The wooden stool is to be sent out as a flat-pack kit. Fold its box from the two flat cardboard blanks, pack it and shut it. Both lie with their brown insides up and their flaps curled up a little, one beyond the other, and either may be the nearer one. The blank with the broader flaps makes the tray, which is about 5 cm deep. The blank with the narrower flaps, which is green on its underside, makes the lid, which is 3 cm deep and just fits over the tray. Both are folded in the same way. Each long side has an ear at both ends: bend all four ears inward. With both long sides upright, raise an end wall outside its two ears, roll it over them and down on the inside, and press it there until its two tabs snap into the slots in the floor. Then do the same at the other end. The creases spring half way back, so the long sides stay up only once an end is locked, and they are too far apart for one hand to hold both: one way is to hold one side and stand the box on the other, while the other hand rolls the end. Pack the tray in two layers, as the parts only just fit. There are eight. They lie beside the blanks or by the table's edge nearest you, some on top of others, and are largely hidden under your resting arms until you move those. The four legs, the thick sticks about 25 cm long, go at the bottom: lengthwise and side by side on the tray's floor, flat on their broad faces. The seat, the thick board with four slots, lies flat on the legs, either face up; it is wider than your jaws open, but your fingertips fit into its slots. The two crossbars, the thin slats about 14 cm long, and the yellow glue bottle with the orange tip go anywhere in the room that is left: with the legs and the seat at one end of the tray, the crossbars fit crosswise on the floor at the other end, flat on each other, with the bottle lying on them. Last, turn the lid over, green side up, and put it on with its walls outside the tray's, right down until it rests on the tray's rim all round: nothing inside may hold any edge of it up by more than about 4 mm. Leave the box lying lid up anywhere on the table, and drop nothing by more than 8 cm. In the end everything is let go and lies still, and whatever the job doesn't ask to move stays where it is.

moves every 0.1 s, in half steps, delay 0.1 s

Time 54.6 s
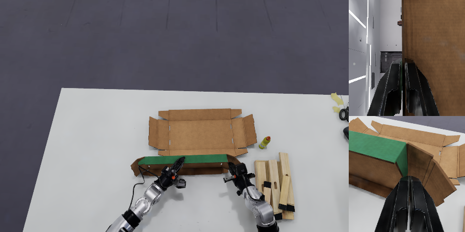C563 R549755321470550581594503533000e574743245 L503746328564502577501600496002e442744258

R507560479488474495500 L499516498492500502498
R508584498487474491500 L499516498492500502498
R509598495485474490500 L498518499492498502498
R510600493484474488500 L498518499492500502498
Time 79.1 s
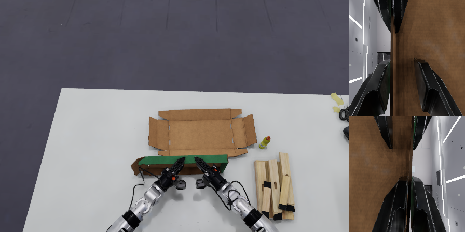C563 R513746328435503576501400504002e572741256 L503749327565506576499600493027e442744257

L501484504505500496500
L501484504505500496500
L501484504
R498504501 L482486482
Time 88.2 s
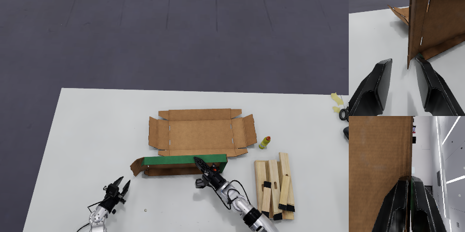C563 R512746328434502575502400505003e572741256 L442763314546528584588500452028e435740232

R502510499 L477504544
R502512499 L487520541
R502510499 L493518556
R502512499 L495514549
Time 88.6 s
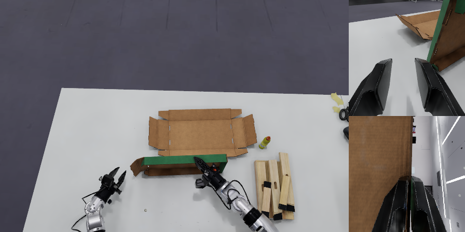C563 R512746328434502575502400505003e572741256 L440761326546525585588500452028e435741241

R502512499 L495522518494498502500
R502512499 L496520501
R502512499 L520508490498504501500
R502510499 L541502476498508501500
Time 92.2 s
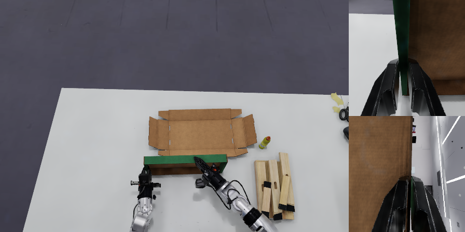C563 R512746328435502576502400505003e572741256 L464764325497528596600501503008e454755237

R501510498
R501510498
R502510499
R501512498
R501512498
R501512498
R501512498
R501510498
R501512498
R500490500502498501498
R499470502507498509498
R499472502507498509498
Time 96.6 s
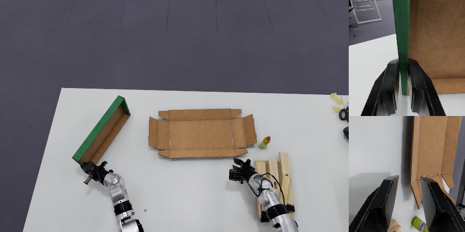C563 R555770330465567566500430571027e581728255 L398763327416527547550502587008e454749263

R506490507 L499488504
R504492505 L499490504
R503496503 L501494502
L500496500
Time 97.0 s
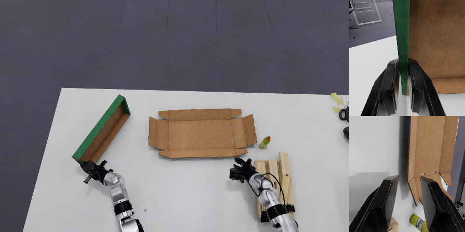C563 R556769330466566567500429570027e581728255 L398762328416526548550501587008e454749263

hold
hold
hold
hold
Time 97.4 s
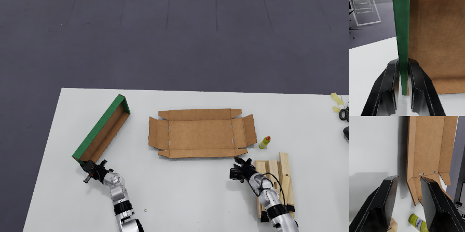C563 R556769331467566567500428570027e581728255 L398761328416525548550501587008e454749263

R501518510500500500494 L499514498502500499492
R502534520500500500494 L499524496504502499492
R501548527 L499526498
R503556524 L502524499
R502546516 L502516499
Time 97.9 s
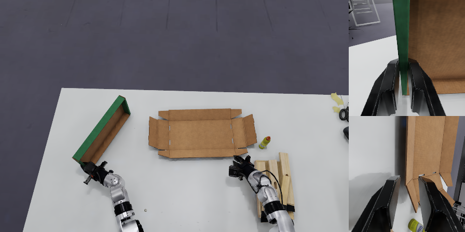C563 R556774336466564569501427569021e578731259 L398764328416524549551500586008e454749263

R502534508 L502512501
R500526521 L502508501
R496526538 L502508501
R498524530 L504508501499500498524
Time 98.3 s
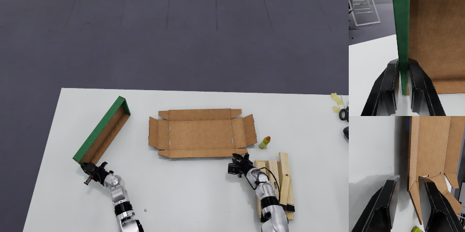C563 R556778341466564569501427568021e574733264 L398765328416524549551500586008e454749263

R505526509495500495500 L504508501499500498524
R501518498 L502506499498500499517
R494510500
R493506498
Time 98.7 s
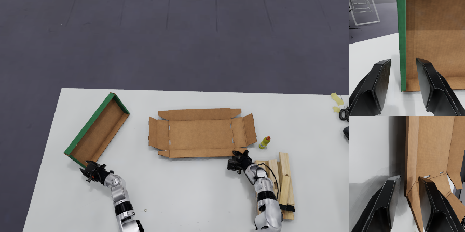C563 R557781343468566568500428569021e570733268 L398766328417525549551500586031e454749263

R491504498
R491504498
R491504498
R491502498
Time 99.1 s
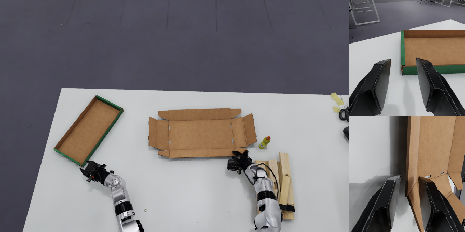C563 R557781343468566568500428570021e570733268 L398766328417525549551500586031e454749263

R496502499
hold
hold
hold
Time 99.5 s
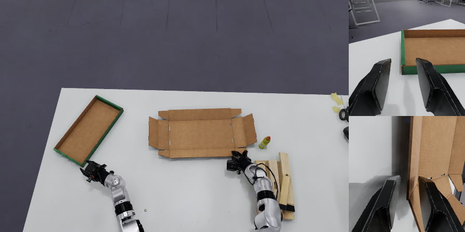C563 R556781342468566568499428570021e570733269 L398766328417525549551500586031e455749262

R501498502501500502478 L514494492
R501496502501500502478 L529490484
R500488508498500501492 L539486476
R502494501493500498500 L541484478
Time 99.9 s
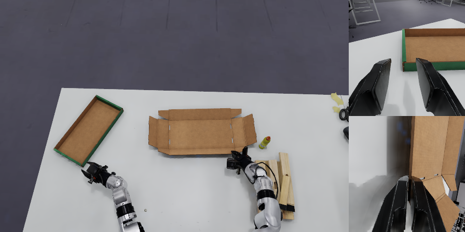C563 R556779344467564569500427568002e570732269 L402765325416525549550500586031e456751260

R502496501 L541484478
L541484478
R471496479 L529490485
R440496457 L515494494
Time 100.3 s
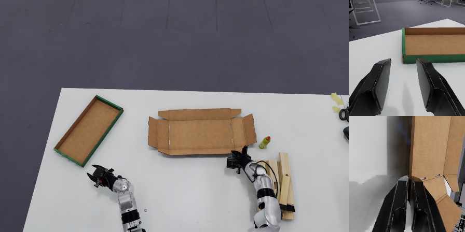C563 R555779344468566568500428570002e571732267 L409762322416525549551500586031e459754256

R430492429500502500498 L505500496
R435492412 L503506497
R461490401 L501506498
R475492397 L501504498
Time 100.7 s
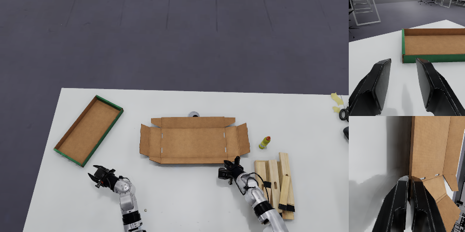C563 R545779329468566568501429570002e577734255 L409762321416524549551500586031e459754255

R487492396 L501504498
R491492395
R493492394
R493492394
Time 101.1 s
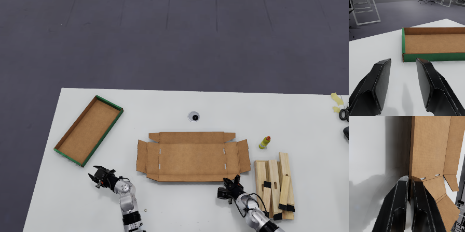C563 R544779309468567568501429570002e582731242 L409762321416525549551500586031e459754255

R491492395502500499498
R493492394
R493494394
R493494394e498454434
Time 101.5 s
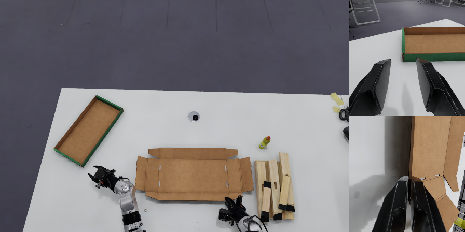C563 R544779290469567568502429571002e584724230 L409762321417525549551500586031e459754255

R491496419e495468447 L514506527495522505500
R492496442 L530514554488544510500
R491498469502498499514 L540518568483560513500
R493498481501498502513 L546522566480562512500
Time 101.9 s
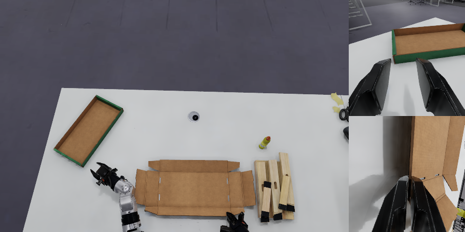C563 R544778279470566569501428569005e584719223 L413763328427523565567506574031e456753254

R491494477500494506509 L551522560479562512500
R495492466498490509500 L551522556478562510500
R497488461498488513500 L554520551476562511528
R496482464499486517500 L555518547476562511528
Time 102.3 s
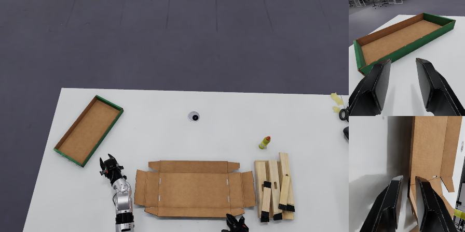C563 R544776276464564568500427568014e585714224 L422766339455528585589520540043e449750254

R494480464497484518500 L557514540476560511516
R495480466497484518500 L557512534476558509500
R499470482498492513500 L559510525476558509500
R503460495498498509500 L560508520474558510500
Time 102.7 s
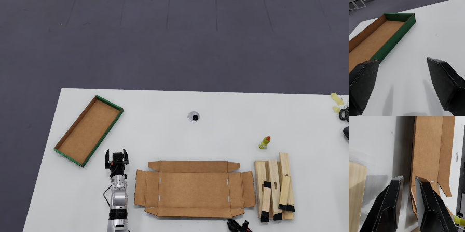C563 R544772272452560564499427569014e586706228 L434767345488538592596529500059e444745257

R495472539500516508500 L563506511474558510500
R482488576505530511500 L564504507474556510500
R486498604506546515500e494628414 L566504498472556510500
R488514589493542512500e481638470 L567500493472554510500
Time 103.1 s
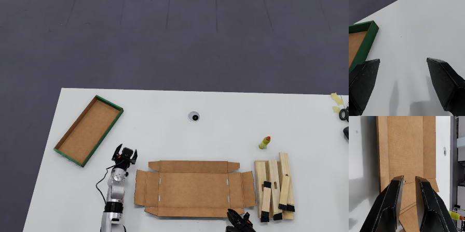C563 R542766287459552575515422561014e585712229 L448767347520552583586532460059e440739263

R505510584482550518486 L568500485472554510500
R518502584477554521486 L569500478472554510500
R543484569470554534500 L571498473472552512500
R560468556466552543500 L574494468472552512500
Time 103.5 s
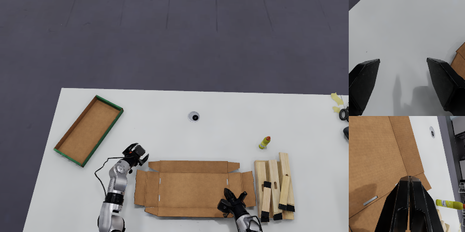C563 R544764305476552582545432557000e582731230 L463767343543566561563527427059e441733269

R579446536469546552500 L577496463472552512500
R585430528475540559500 L580498459470552513500
R597424512481532564500 L584498453472554510500
R596414508488528568500 L586498451472554510500
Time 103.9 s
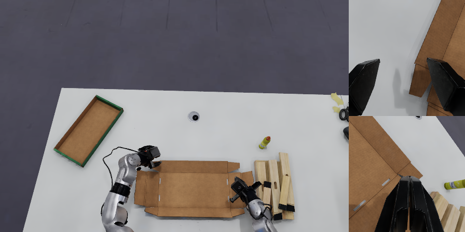C563 R556753312475558578577463552000e580735235 L480767335555578530530516406059e445729276

R596410500498524571500 L588498446474552510500
R593410496504522574500 L592498443474552512500
R565442496505514548500 L555496466483532507500
R534472496502508522500 L514494492493510504500
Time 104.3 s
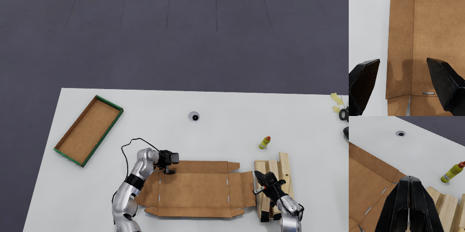C563 R571738312463544582591498542000e581735236 L497767325554584499496502400059e452726282

R513496494 L492492509
R509500495 L497488511
R507502496 L497486511
R507502496 L498486513503496497500
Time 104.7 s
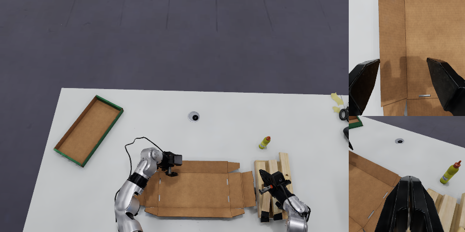C563 R571737312462543582591500542000e581734236 L496768324553585498496500400059e454726283

R507502496 L497488511
R505502496 L498490509
L499494504
L499496502
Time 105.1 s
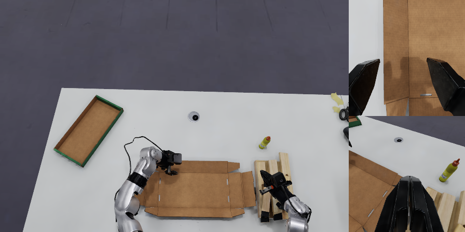C563 R572738312463544582591500541000e581734235 L496767326554584500497501400059e454726283

hold
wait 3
L506518507499500513500
L511536516501500527500
L508552521500500537500
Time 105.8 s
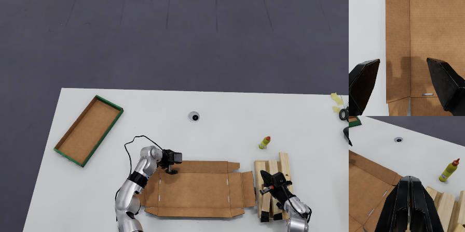C563 R572738312463544582591500541000e581734235 L498768327550587500496502400059e457725284

L500560521499500540500
L496558514499498527500
L491554505499498517500
L492548500500498508500
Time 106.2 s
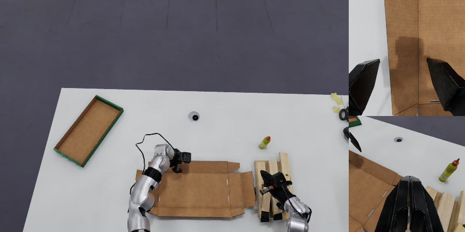C563 R572738312463544582591500541000e581734235 L500776330536593500496501400059e468724287

L499548496
L497540497
L496534495
L493524496
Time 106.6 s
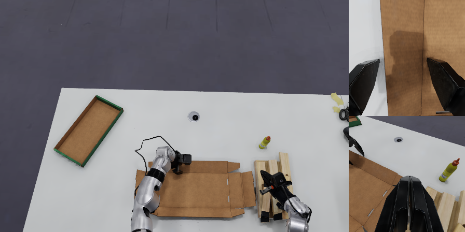C563 R572738312463544582591500541000e581734235 L500782330535594500497502400059e471726286

L495516495
L496512495499502502460
L498510494499502502460
L499508496499502502460
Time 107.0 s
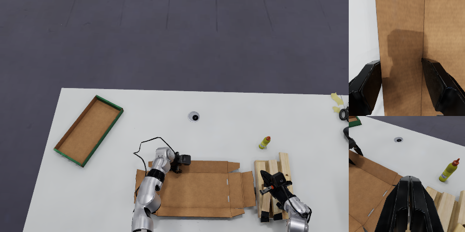C563 R572738312463544582591500541000e581734235 L500781330536593500496502400032e472726286

L495516489497500505468
L491520490500500506472
L495522489500502506472
L495522489497500505473e510508497
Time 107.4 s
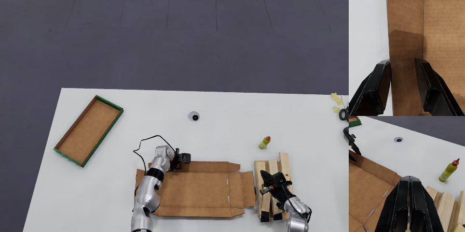C563 R572738312463544582591500541000e581734235 L500780330537593500496502400027e471725287

L495522489497500505473
L495524489498500507474
L495524489498500507490e499510496
L494524487498500507490
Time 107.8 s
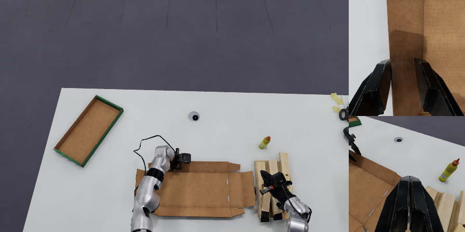C563 R572738312463544582591500541000e581734235 L500780330536593500496502400026e470725286

L493524483
L494522479
L495520476
L496520472495500505490
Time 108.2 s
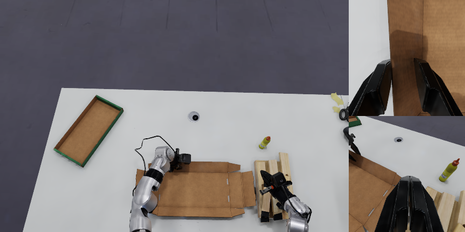C563 R572738312463544582591500541000e581734235 L500779330536593502496504400024e468726286

L496518470495500504476
L497516468493500504478
L496512466493500504480
L495510466493500504482
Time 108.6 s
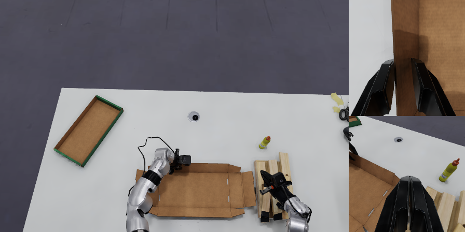C563 R572738312463544582591500541000e581734235 L500778328536593503496505400015e464727285

L498510470493500504485
L497510474495500504488
L495510483497498505493
L494508485
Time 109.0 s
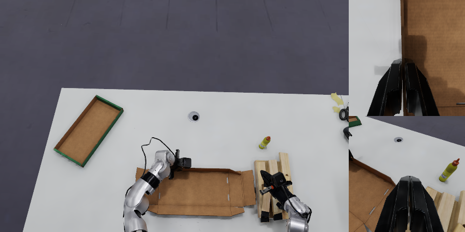C563 R572738312463544582591500541000e581734235 L500777325535594501496503400002e461727285

L495508489
L495510491
L498510492
L498510492
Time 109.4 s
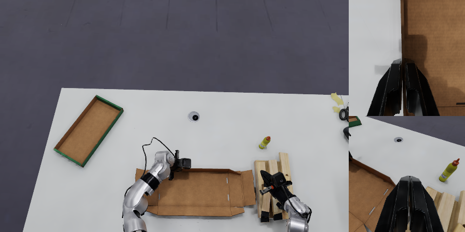C563 R572738312463544582591500541000e581734235 L499777324535594501497503400002e461728284

L496510493
L498510492
L498508494
L498508494
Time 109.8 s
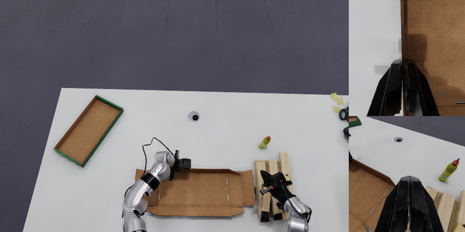C563 R572738312463544582591500541000e581734235 L499777324534594501497503400002e460727284

L498508494
L499506496
L499506496
L499506496
L499506496
L499506496
L499506496
L499506496
L499506496
L490464493506500500498
L481422491516500499498
L481386491524502497498
L490370495529502494498
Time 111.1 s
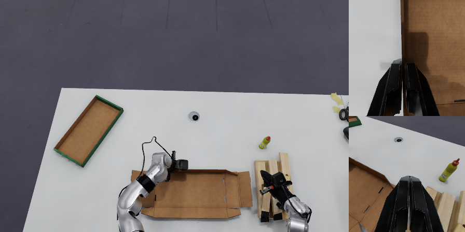C563 R572738312463544582591500541000e581734235 L494769322532595507497508400002e454724283

L492364494529502494498
L491366492529500494498
L490366488529500494498
L490368486529500494498
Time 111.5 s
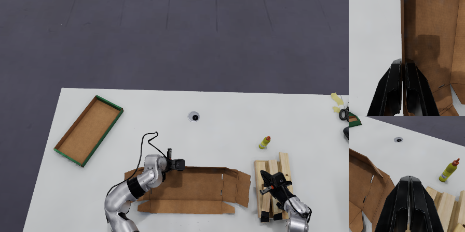C563 R572738312463544582591500541000e581734235 L491747320532592521497524403002e446714281

L491370482529500494498e472422481
L490370480529500494498e474420476
L496418485517500495498
L504466491505502495498
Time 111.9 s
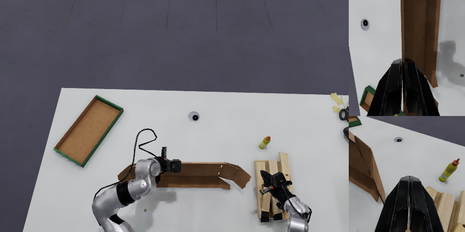C563 R572738312463544582591500541000e581734235 L488727317533587536497539408002e442704279

L504486501
L504484505505500495498
L502486506505500496498
L502486506505500496498
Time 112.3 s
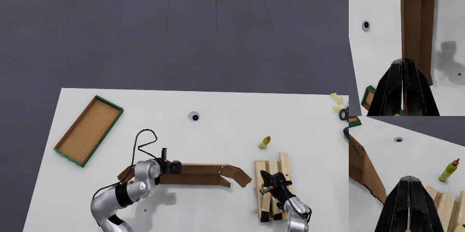C563 R572738312463544582591500541000e581734235 L489727316534587535496538408002e442703278

L502488506
L501492504
L499494504
L499496502
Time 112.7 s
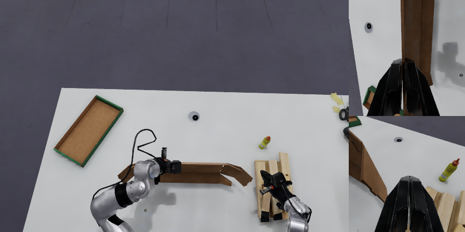C563 R572738312463544582591500541000e581734235 L489726317535587536497540408002e442703278

hold
hold
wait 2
L500520506
L500540515
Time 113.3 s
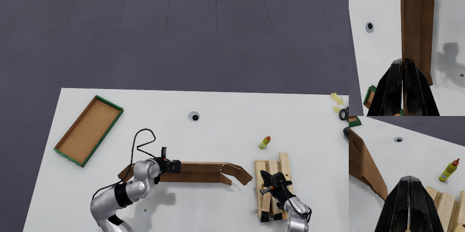C563 R572738312463544582591500541000e581734235 L489726317535586537497540408002e442704278

L502546522
L502536529
L501534525504500501498
L499540519504500501498
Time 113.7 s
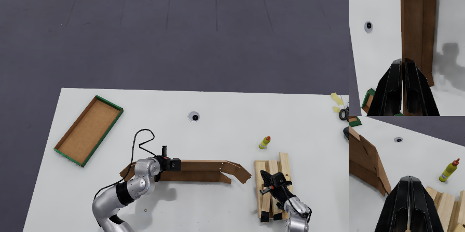C563 R572738312463544582591500541000e581734235 L489732322536585538498542409002e442708279

L500546508507500502498
L501548504509500502498
L501544498511502501498
L503538495511502501498
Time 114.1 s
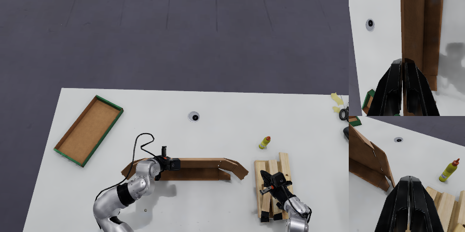C563 R572738312463544582591500541000e581734235 L489740324535583543499546411002e440713277

L504524491527502501498
L502514487542502501498
L503512480550502500498
L505512480550502500498
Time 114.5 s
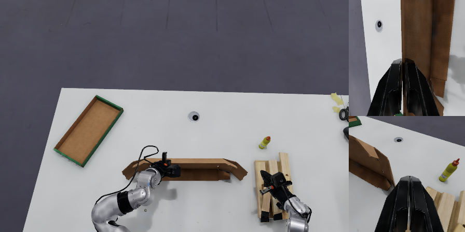C563 R572738312463544582591500541000e581734235 L489743323536571561498565424002e437719273

L505514480550502500498
L505514480550502500498
R467504495501500502500 L505514482552502500498
R435508491 L505516482552504500498
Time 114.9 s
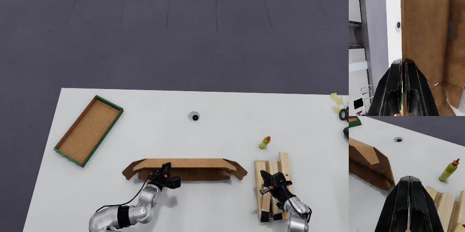C563 R571738312464544582591500540000e580736236 L489744321536547580500586449002e435727266

R409510487502498506500 L505516482552504500498
R406510483 L508518483550504500498
R436510487 L506520486550502500498
R469508492 L506520486550504500498
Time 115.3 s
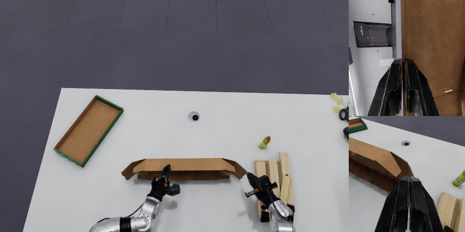C563 R557739310462541583591501541000e576741237 L488747320535519592500598480002e434733260

R491508496e506492492 L507514488531504499498
R491506498e506492492 L509510487513504501498
R491504498 L509508487
R494504502 L507508488
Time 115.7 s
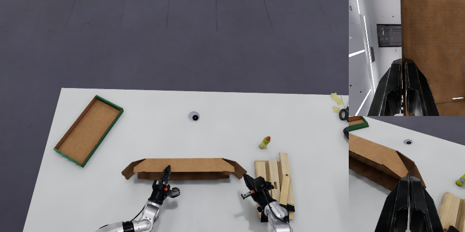C563 R556739309463542583591501541000e576741237 L489747320536504593499600495002e435736257

R496504501 L507510488
L507510488
L507510490
L506506492
